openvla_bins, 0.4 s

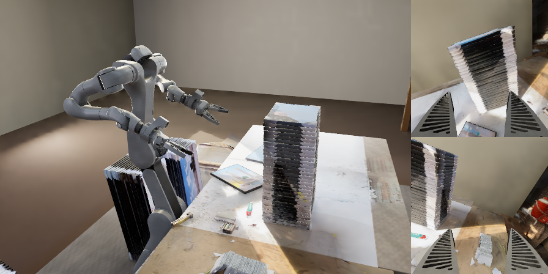R -84 80 1648, 86 48 -17, -21 3 -98, 119. L 97 -115 2095, 88 44 -19, -44 56 -70, 119. Camera 1095, 0 -94 -34

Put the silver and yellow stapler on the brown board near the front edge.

147 134 165 138 107 121 252 128 128 128 128 128 128 252
